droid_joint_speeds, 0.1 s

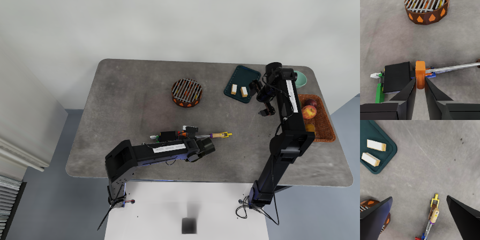R joints -5 109 115 -82 -7 69, 403 -316 202, 18 5 -98, -93 -31 -19, 87. L joints -66 105 75 -46 -44 -55, 263 14 116, 70 13 -70, -2 -98 -20, 10. Camera -126 47 979, 49 -1 -87, 1 -100 2

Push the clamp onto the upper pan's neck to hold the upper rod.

[0.34, 0.23, 0.22, -0.06, 0.01, 0.40, 0.00, -0.17, 0.05, -0.35, 0.64, -0.41, -0.06, 1.00]
